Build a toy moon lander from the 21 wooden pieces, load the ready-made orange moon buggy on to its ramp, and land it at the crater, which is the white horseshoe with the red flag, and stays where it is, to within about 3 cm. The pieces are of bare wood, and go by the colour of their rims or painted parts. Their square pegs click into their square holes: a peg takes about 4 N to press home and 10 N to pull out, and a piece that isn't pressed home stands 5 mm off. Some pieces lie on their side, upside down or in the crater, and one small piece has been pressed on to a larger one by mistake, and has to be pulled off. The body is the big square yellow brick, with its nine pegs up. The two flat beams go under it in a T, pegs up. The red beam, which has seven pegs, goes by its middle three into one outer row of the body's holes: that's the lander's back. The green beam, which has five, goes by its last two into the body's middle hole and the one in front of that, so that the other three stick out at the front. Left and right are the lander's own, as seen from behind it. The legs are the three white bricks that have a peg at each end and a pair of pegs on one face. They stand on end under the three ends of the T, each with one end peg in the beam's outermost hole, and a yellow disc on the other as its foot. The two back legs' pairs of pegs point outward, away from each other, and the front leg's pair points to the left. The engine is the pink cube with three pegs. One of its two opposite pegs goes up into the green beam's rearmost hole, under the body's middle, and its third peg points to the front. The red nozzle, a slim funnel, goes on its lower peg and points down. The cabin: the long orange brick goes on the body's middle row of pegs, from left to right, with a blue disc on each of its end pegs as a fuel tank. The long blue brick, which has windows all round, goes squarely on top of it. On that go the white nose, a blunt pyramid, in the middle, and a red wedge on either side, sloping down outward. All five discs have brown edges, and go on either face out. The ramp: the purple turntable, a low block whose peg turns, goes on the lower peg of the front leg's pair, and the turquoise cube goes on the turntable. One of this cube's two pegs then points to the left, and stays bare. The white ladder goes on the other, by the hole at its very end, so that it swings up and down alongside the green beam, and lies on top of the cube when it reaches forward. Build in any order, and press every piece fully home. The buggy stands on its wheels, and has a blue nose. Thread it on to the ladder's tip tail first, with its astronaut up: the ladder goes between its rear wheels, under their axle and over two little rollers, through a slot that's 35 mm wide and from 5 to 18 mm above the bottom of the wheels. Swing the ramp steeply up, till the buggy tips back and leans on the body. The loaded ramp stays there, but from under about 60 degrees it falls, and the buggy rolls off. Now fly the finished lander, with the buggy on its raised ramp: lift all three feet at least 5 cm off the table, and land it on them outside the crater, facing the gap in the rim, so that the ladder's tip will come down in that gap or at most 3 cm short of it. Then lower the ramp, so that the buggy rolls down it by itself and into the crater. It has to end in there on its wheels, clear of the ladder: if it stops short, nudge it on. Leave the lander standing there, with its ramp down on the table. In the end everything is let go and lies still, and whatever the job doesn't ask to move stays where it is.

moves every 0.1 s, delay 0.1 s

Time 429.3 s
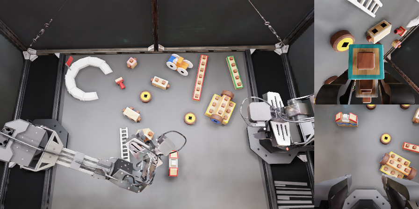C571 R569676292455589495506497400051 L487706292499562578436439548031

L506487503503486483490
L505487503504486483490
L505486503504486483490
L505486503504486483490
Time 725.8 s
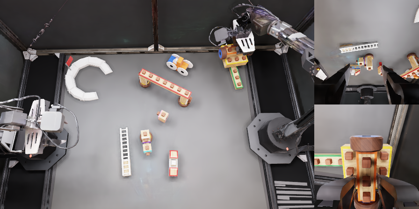C571 R583712383499600496518497402031 L428671285542591503496498600051

R501494499 L502508502501500504500
R501494499 L503508502502500504500
R501494499 L503507502502500504500
R501494499 L503508502501500504500
R501495499 L503508501501500504500
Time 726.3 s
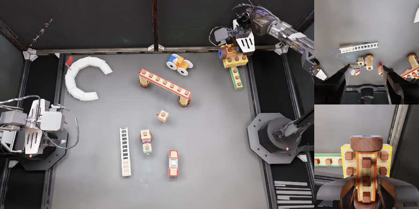C571 R583713383499600496518497402031 L428671286542591503496498600051

R501494499 L503507501501500504500
R501494499 L503508502501500504500
R501495500 L503507501501500504500
R499495498 L503507501501500504500
R498496497 L503508501501500504500
R497499497 L503508501501500504500
R498501498 L503508501501500504500
R498502498 L503508501501500504500
R498501499 L503508501501500504500
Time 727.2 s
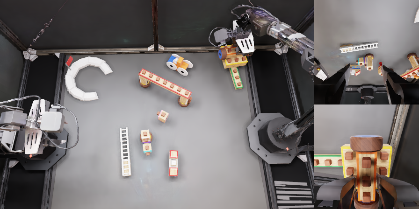C571 R583714383499600497517497402031 L428671285542591503496498600051

R498499498 L503508502502500504500
R498496498 L503508501501500504500
R498495498 L503508501501500504500
R498495498 L503508501501500504500
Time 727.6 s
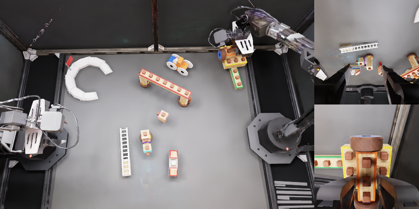C571 R583715383499600497517497402031 L428671286542591503496498600051

R498495498 L503508501501500504500
R498495498 L503508501501500504500
R498494499 L503508501501500504500
R499495498 L503508501501500504500
R498494498 L503508501501500504500
R498494499 L502508501501500504500
R498495498 L503507501501500504500
R499494498 L503508501501500504500
R499495498 L503508501501500504500
R498494498 L503507501501500504500
R499495498 L503508501501500504500
R498495498 L503508501501500504500
R498496498 L503508501501500504500
R497497499 L503508501501500504500
R498499498 L503508501501500504500
R498500498 L502508501501500504500
R498502497 L503508501501500504500
R499504496499501500490 L503508502501500504500
R499505496 L503508502502500504500
R499505495498502501490 L503508501501500504500
R498505495 L503507501501500504500
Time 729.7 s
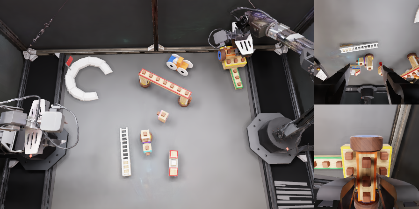C571 R582716383499600497517497402031 L428671286542591503496498600051

R498506494 L503508501501500504500
R499506495 L502508501501500504500
R498505495 L503507501501500504500
R499506494 L503508502501500504500
R499505494 L503508501501500504500
R499505495 L503508502502500504500
R499506495498500500490 L503508502502500504500
R499506495 L503507501501500504500
R499505495 L503508501501500504500
R500505495 L502508501501500504500
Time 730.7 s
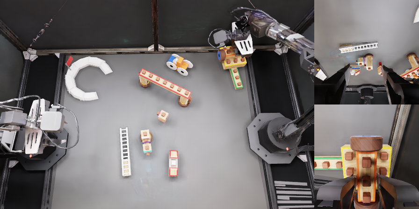C571 R582716383498600497517497401031 L428671286542591503496498600051

R499505495 L503507501501500504500
R500505495 L503508501501500504500
R499506494 L503507501501500504500
R499505494 L503508501501500504500
R499505495 L503508501501500504500
R500505495 L503507501501500504500
R499506494 L503508501501501504500
R500505495 L503508501501501504500
R500506494 L503508501501500504500
R500505494 L503508502501500504500
R499505494 L503507502502500504500
R500505495 L503508502501499504500
R499505495 L503508501501500504500
R499506495 L503508501501500504500
R499505495 L503507501501500504500
R499505494 L503508501501500504500
R499505495 L503508501501500504500
R499505495 L503507502502500504500
R500505495 L503508501501500504500
R500500497499500501490 L503508501501500504500
R500495500501500502490 L503508501501500504500
R499497499 L503508500501500504500
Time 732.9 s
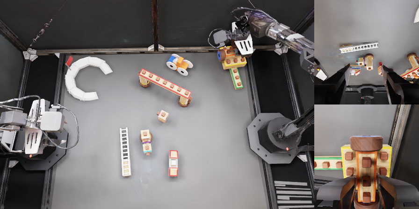C571 R582716383498600497517497401031 L428671286542591503496498600051

R500499498 L503508501501500504500
R500502497499501501490 L503508501501500504500
R500506495498501501490 L503507501501500504500
R499508494497501503490 L503508501501500504500
R499510493496501504490 L503507501501500504500
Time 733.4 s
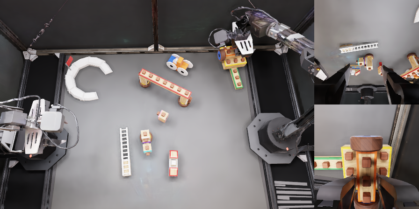C571 R582716383497600496517497401031 L428671286542591503496498600051

R497509494497501501490 L503508501501500504500
R495508495499500497490 L503507500501500504500
R497508496497501497490 L503508501501500504500
R500508497495501500490 L503507501501500504500
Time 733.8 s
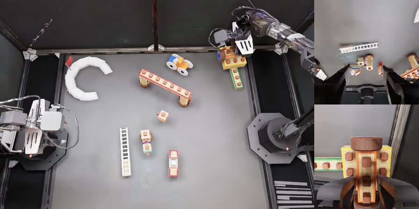C571 R582716383496600496517497401031 L428671286542591503496498600051

R501507494498501501490 L503508501501500504500
R500506490501501502490 L503507501501500504500
R500507493500501501490 L503508501501501504500
R499508496498500500490 L503507501501501504500
